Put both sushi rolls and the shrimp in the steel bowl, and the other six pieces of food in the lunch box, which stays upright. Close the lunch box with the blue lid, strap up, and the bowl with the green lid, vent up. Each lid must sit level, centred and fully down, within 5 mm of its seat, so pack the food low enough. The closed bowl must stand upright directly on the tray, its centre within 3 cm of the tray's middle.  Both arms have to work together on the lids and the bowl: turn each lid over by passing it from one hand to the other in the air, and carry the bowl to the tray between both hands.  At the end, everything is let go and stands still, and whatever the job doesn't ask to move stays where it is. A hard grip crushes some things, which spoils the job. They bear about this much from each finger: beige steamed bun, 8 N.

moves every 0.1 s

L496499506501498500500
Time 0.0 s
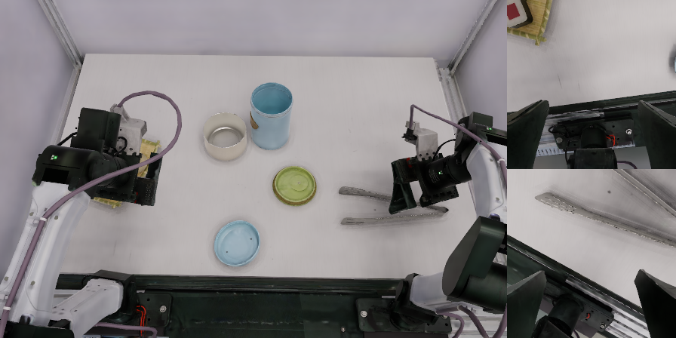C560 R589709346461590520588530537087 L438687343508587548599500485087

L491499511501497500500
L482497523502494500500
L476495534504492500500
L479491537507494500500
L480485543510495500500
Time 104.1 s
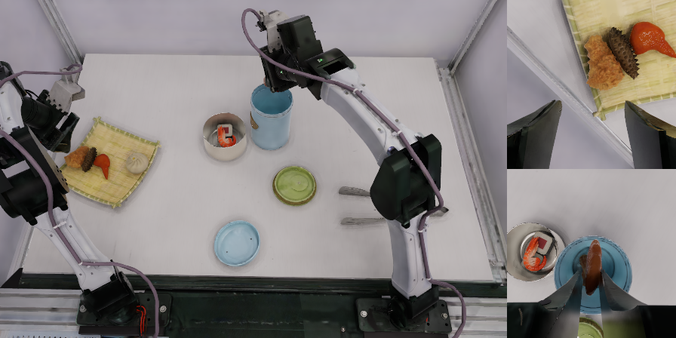C560 R515683418462562568586497551014 L382708391525589537578504437061

L504510487493498497500
L503508490494498497500
L502505493496498498500
L502503496
L501501498
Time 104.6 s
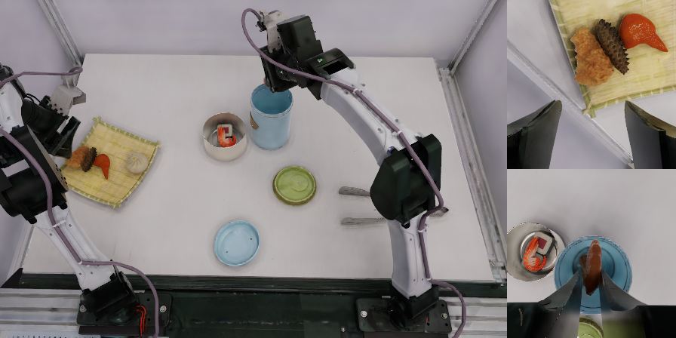C560 R515683418462562568586497551014 L383710388527591532579499438061

L501501500
hold
hold
R500500500498500498500 L501506501
R500501500496500497500 L501512502500498501500
R499508501492500495500 L501524503499496502500
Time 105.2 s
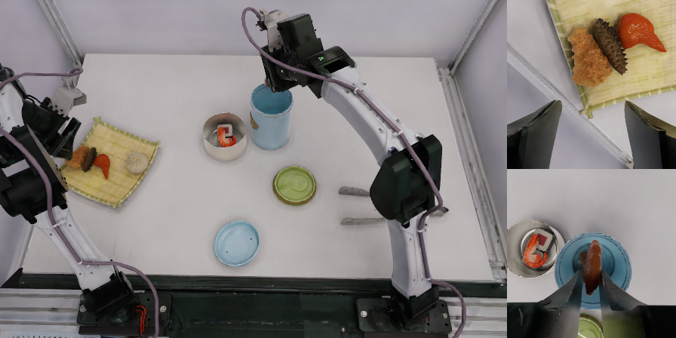C560 R515681418462563568586497551014 L383712388527591531580497440061

R497520504488500493500 L500534505499494503500
R498544503485500490500 L498535508500495503500
R500561499482500489500 L498533510502497503500
R503559494484500490500 L498524512503499503500
R502547495487500492500 L499518511503500503500
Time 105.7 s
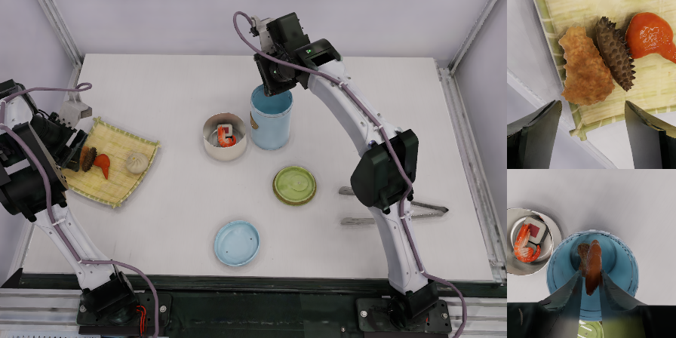C560 R515693419468575557586497551014 L382724386524592529583496445061

R500533498492500495500 L500513511504500503500
R499526501494500496500 L501512510503501503500
R498526502494500496500 L502512507502501502500
R498523502495500496500 L502507508502502502500
R499523501495500497500 L502506507502502501500
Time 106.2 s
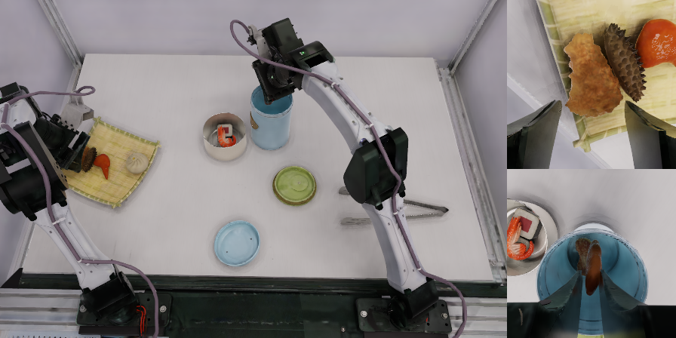C560 R515700419471580553586498551014 L382727387523592531584498445061

R500521499496500497500 L502506506
R499519500496500497500 L503506505
R499522501496500497500 L503506505
R499524501495500497500 L503505505
R499523500496500497500 L503504505
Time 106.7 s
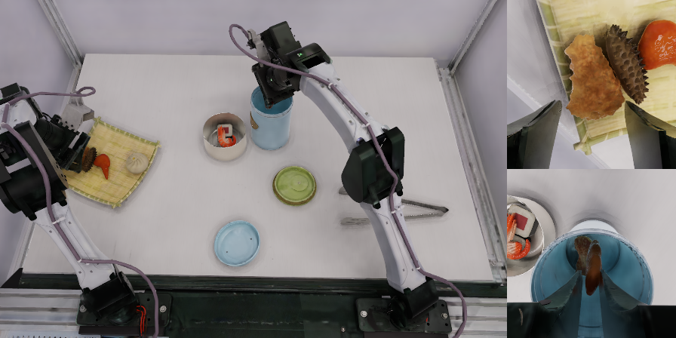C560 R515703418472582550586498551014 L382728388523592531584498445061

R499520500497500498500 L503504505
R499515501 L503504505
R499514501 L503504504
R499512501 L502502504
R499512501 L501501502
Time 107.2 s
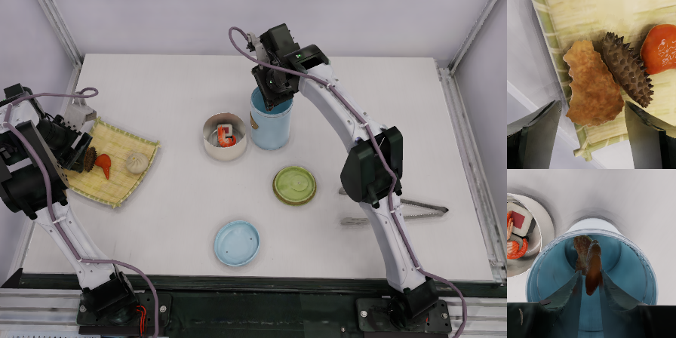C560 R515705418473582549586498551014 L383729389523592531583499445061

R499512501499500499514 L500500501501500500494
R498510501499500499509 L500499501501500500494
R498508502499500499507 L500499500501500500487
R498507502 L500498500501500500487
R498506502 L500498500501500500487
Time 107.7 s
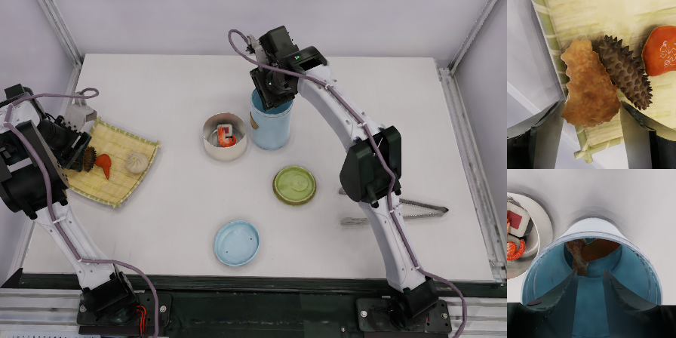C560 R515707418473583548586498551023 L383729389522592532583499444052

R499503501 L500498500500500500487
R499498500 L500498500500500500494
R500495499 L500498500500500500494
R500495499 L500498500500500500494
R500497499 L500498500500500500504
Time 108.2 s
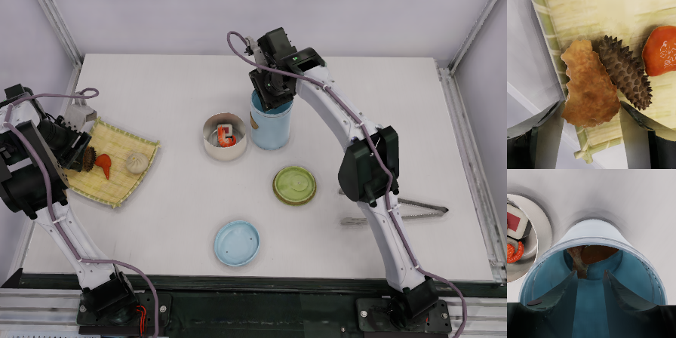C560 R514708419473583549586497551023 L383729389522592532583499444051

R501497499
R501499499
R501501498
hold
hold
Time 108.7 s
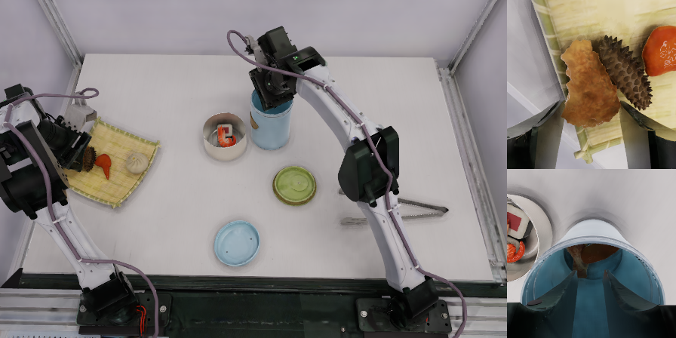C560 R514708419473583549586497551023 L383729389522592532583499444051

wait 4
L500495500
L500491500
L503480499
L506469500502501500500
L516461498504502499500
L527455497506504498500
L529458497507504497500
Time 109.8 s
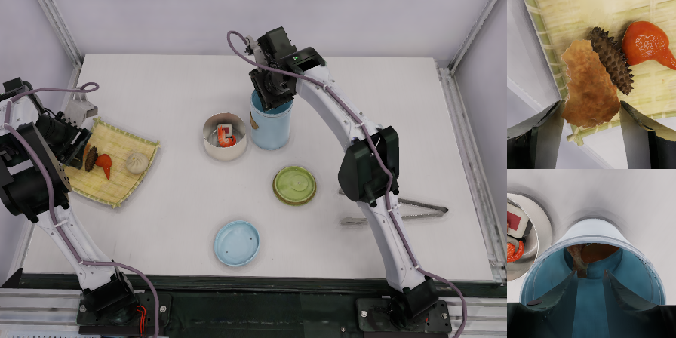C560 R515708418474583548586497551023 L385723387524592531582498443051

R500495500501500501500 L537467493507505495500
R500490500502500501500 L543480487505505492500
R500485500503500502500 L548488483504506491500
R500482501504500502500 L538490490503504493500
R499472501507500504500 L537486493505504493500
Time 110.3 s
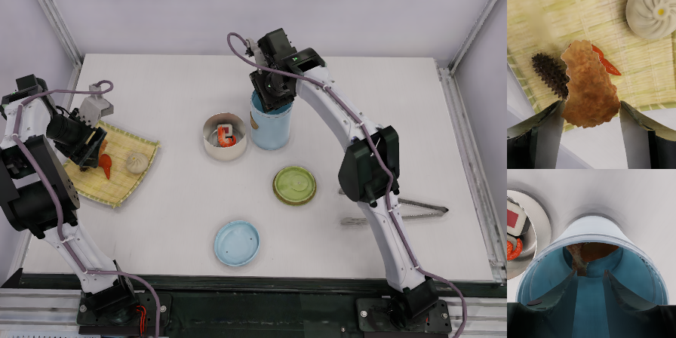C560 R515709418474584547586497551023 L401714384532589534577497436051

R499461502509500505500 L538485494507503493500
R499450503511500506500 L545485489507504492500
R497452505511499506500 L536486494507503493500
R497452503511499508500 L536484498508503493500
R497452501511499509500 L536486498508503493500
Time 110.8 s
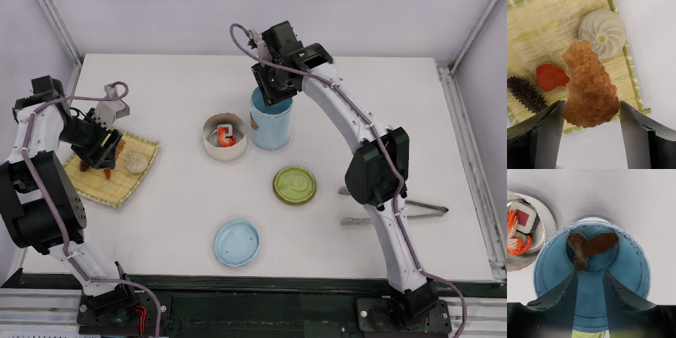C560 R516700417472581552586497551023 L414709380539585536572496431051

R497450498510499510500 L544488493507504492500
R497455500510500509500 L537488496507503493500
R496460496506500511512 L536485498508503492500
R496469490501499512512 L536486498508503492500
R496474484497499513509 L543487494507504491500
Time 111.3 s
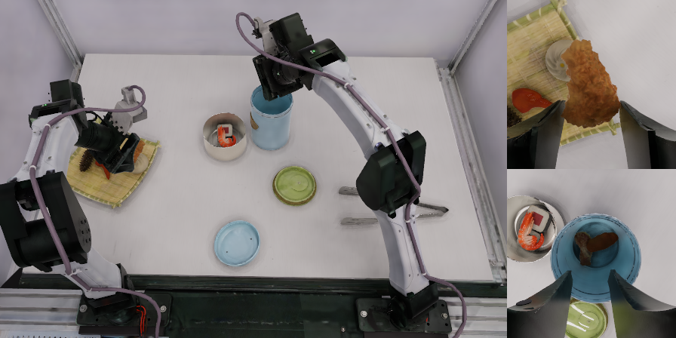C560 R516690414467576556586500551034 L427706376547580537567495426051

R495477487498499512500 L537488496506503492500
R496479481495499513512 L537486497507503492500
R498480477492499514512 L537486498507502492500
R498481473490499515509 L543487494507504491500
R499482479492500513500 L536488496507503492500
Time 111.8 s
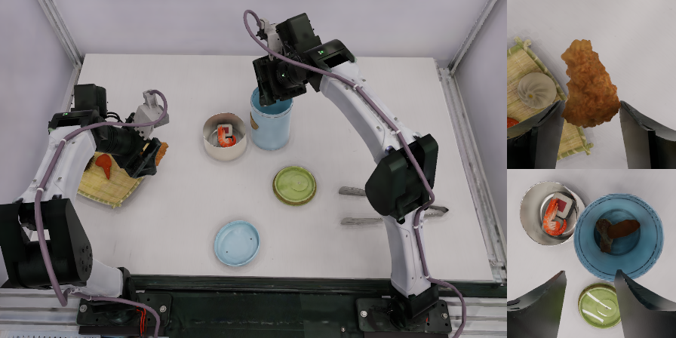C560 R515687407458576549585513552046 L442702372554575537561495421051

R500483477491500513512 L535487497507503492500
R499483475489499514512 L537487498507502491500
R500485470487499515509 L545486496507504491500
R500484476490499513500 L537488498506503492500
R500484475489499513506 L535486499507503491500
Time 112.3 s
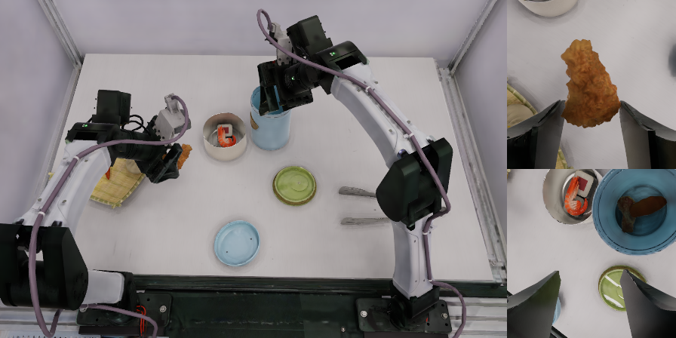C560 R515687398450577540582528549059 L456698368561569537555496417051

R499482474489499514506 L536486500507502491500
R499484469487498515500 L543486496507504491500
R500486474489499513500 L537487498507503492500
R499483474489499514500 L535485500507502492500
R498482474489498514500 L535485501507501492500
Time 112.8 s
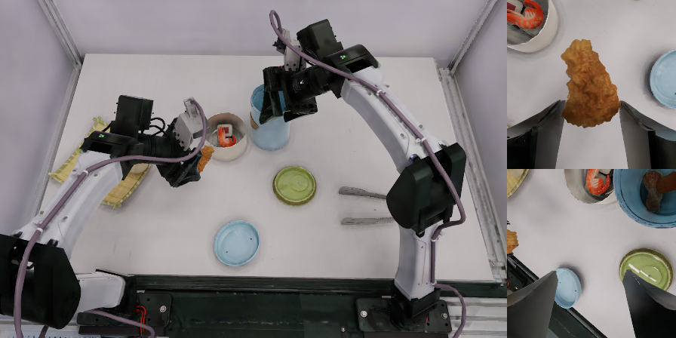C560 R515686389442576530578542545064 L469694364569563536549496413051

R498483470487498515500 L542485499508502491500
R499484476489498513500 L534487500508502493500
R499484474488499514500 L532486502508500493500
R499483472488498515500 L533484504509500492500
R499484468486498516500 L541483502509501492500
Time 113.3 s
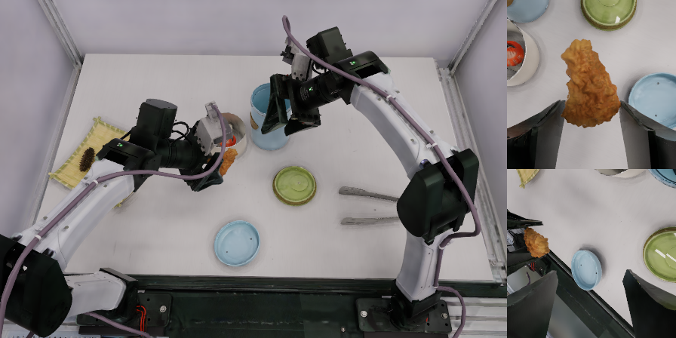C560 R515685379434573519573556538064 L483691360576557533542497409051

R498482476490498514500 L533486502508500493500
R493483475490498515500 L532487504508499492500
R490486473489498515500 L530490506509498492500
R491489476490499513500 L525492507508498493500
R486492481493499512500 L520494508507498494500
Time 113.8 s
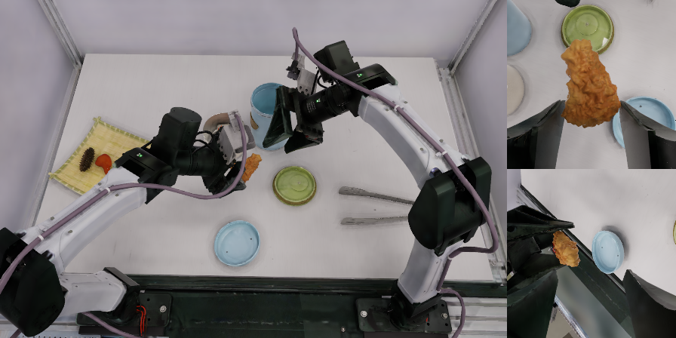C560 R515686370428569510568567530064 L494690356580552530536499407051

R482493487497499511500 L512495512506497495500
R480497487498498510500 L509498512505496496500
R482494490499498509500 L507500511504497497500
R483492494500498508500 L506500510503497497500
R486491497501499507500 L505500510503497497500
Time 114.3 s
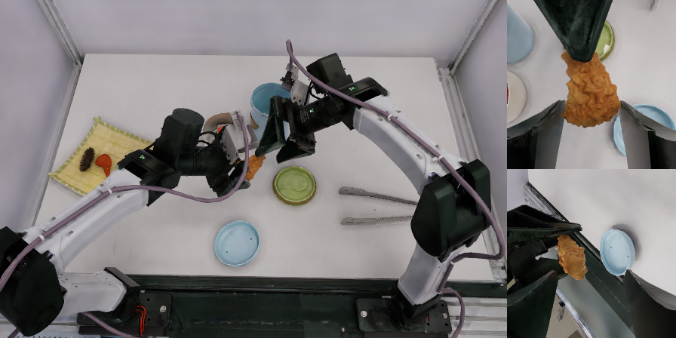C560 R511689366425566507565571527064 L496689357581549532536500407051

R487492497501499507500 L504500510503497497500
R487494495501499506500 L504501510503497498500
R488495496501499506500 L504500509503498498500
R490493497501499505500 L504498508503498498500
R491493499502499505500 L503496505502499498500
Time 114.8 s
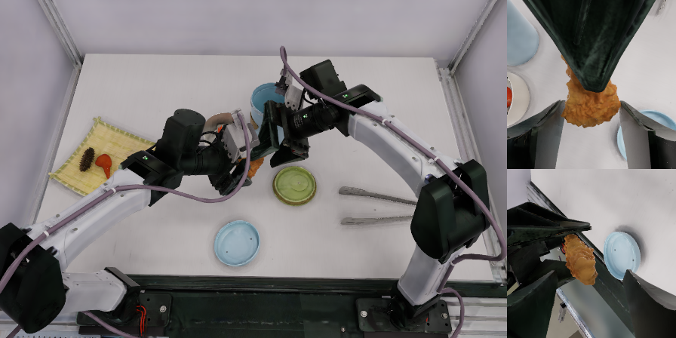C560 R507691364424565507564572527064 L497689359581547535539501408051

R492493499502499505500 L502497502
R493493499501499504500 L501498500
R495492499501499504500
R496490500501500504500
R496490501501500504500
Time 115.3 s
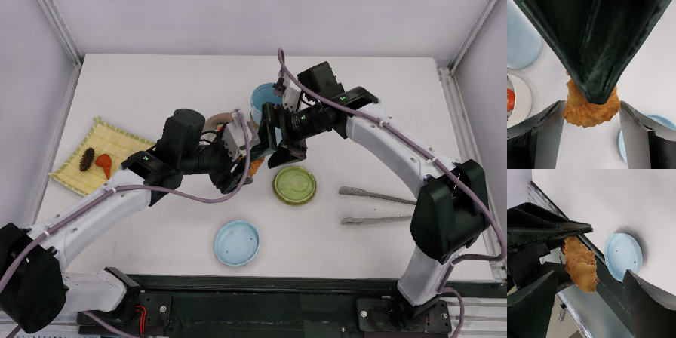C560 R506692364424564506563573527064 L498689359582546536539502408051

R496491501501500504494
R497491500501499504494
R497491500501499503487
R498492499501499503487
R498494499501499503487
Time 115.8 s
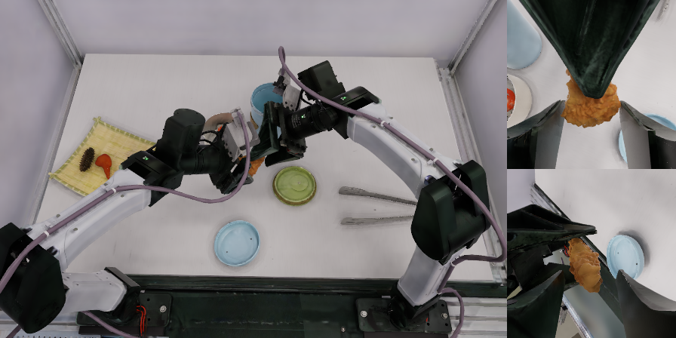C560 R506690364423563508562573527047 L498689359582546536539502408051

R498495499500499502487
R499497499500499501487
R500500499499499500487
R500501500499500500487
R499500499499500500487
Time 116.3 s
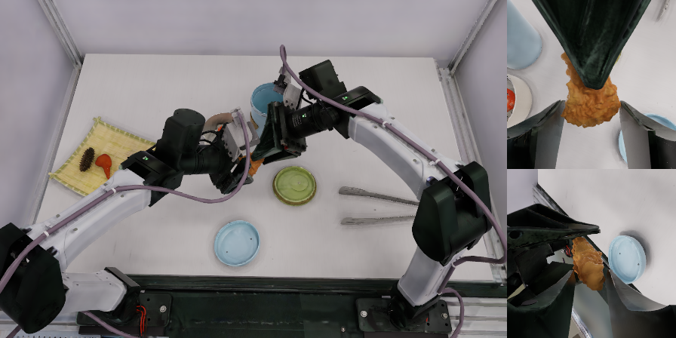C560 R506689364422562508562574528027 L498689359582546536539502408051

R498500499500499501487
R498499499500499501487
R498499499500499501494
R498499499500499501494
R498499499500499501494
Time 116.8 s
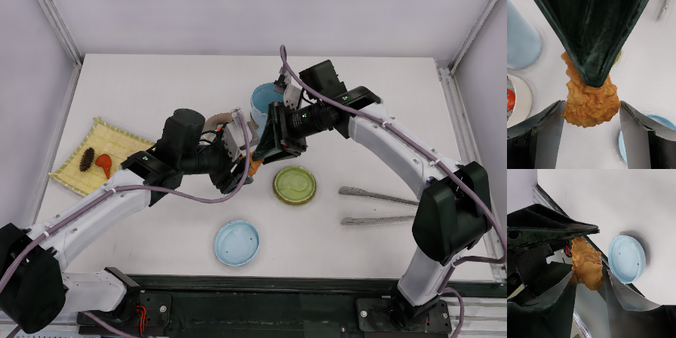C560 R506689364422562508562574527025 L498689359582546536539502408051

R498499499500499501504
R498499499
R498499499
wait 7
L499501500500500500520
L499501500500500500520
L500500500500500500516
R505505505500503497500 L501497502
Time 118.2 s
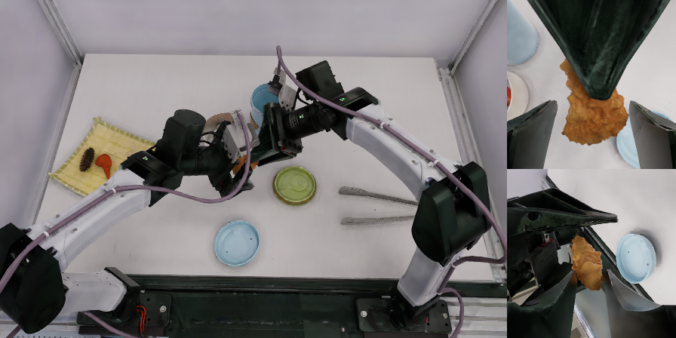C560 R503687362419558504556577530025 L497690358581548535539501408070

R508507508500505495500 L501496503
R508507508500505495500 L502496503
R507507506500504495500 L502496503
R510503507500504496500 L498500501
R513499508500503496500 L494503500
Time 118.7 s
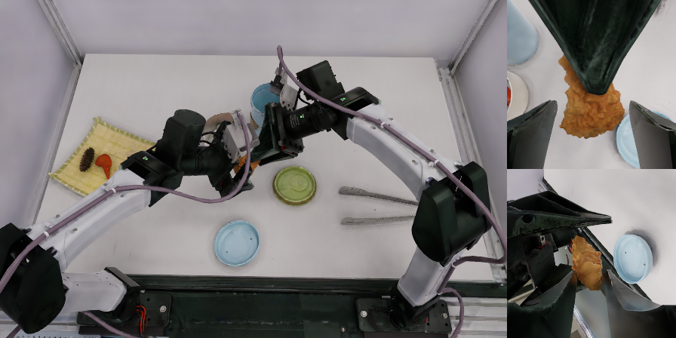C560 R504688363420560505559576529025 L497690358581548535539501408070

R517491513502502496500 L482510499501499500500
R520483518504501496500 L471515497500498501500
R517484523508500493500 L460512502500495502494
R515491524509500490500 L455509505499493503494
R511499522509499488500 L457509505497493504495
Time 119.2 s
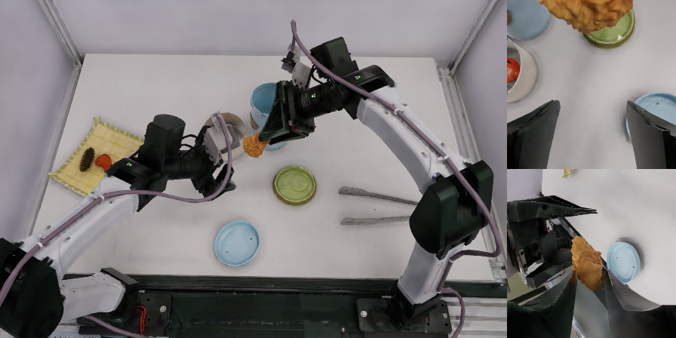C560 R509680372423562514563571533025 L485694360577549540546500411065

R509503522510500487500 L456513505494493505492
R509504524511500486500 L456516503492493506494
R509503527512501486500 L454515504491493507495
R507504520510500489500 L467511500493496505500
R506505520510500488500 L468508502493496505494
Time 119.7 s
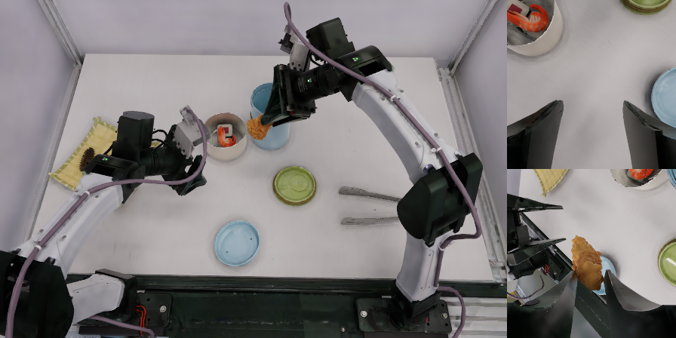C560 R512677381431568524571558540025 L469698364568557546557497418057

R506505521510500487500 L467505505493495505494
R505502527513500487500 L460504510493493505495
R504503522510500489500 L468502508495495504500
R505506519510500488500 L469502506494495504494
R504506521511500487500 L468503506494495505494
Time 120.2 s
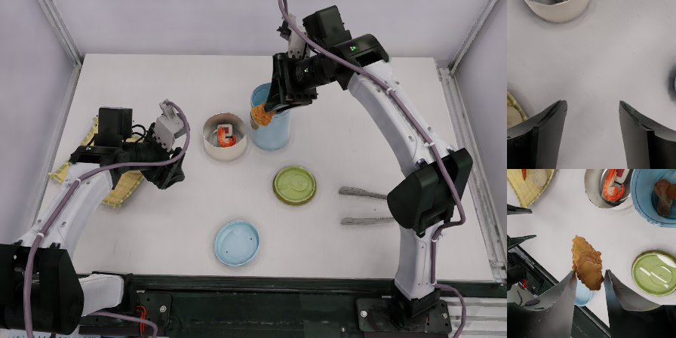C560 R514675390439572534578545545025 L456701367560564548566495425048

R503505526513500487500 L460503510493493505495
R502505520510499489500 L468502507494494504500
R503507521511500488500 L468504506494495505495
R503507523511500487500 L466504506493495505500
R502506527514500486500 L457505510493492507500
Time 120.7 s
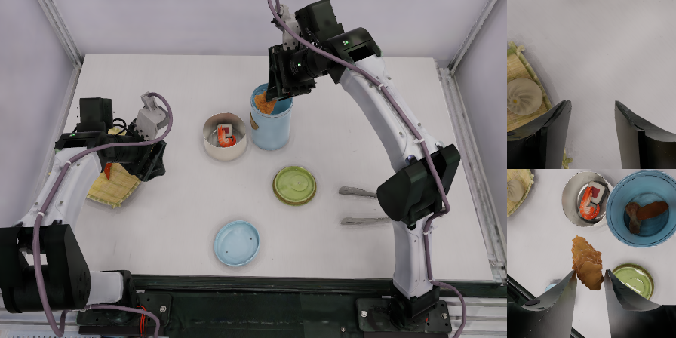C560 R515675399448573544582529548025 L443703372552570548573493432041

R501505522511500489500 L463504508494493506500
R503508522511500489500 L465505505494493506500
R503505525513500489500 L464505505493493506500
R502503531516500488500 L455505509492491507500
R499501527514500490500 L462504507493492507500
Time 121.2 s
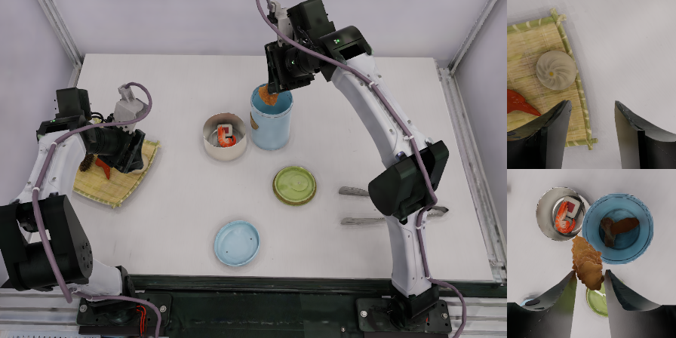C560 R517676406457573553586514550025 L429705376543576549581493441041

R498503525513500491500 L463505506493492507500
R499504524512500492500 L463505505493493507500
R499506525513500492500 L455505508492491507500
R498506521511500493500 L462505505493492506500
R497510516508500494500 L462506504492492506500
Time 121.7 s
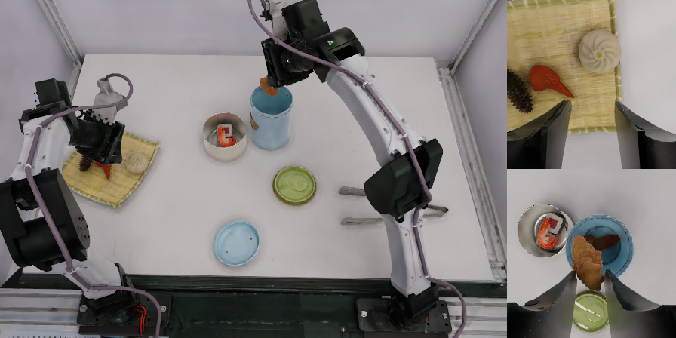C560 R517676412462570561586503550025 L415707380532581548587494451041

R497513512506499495500 L462505503492492507500
R497515510504499495500 L456505507491491507500
R497512508504499496500 L462505504492492506500
R497504507504499497500 L466505501492492506500
R497504506504499498500 L472504499493494505500
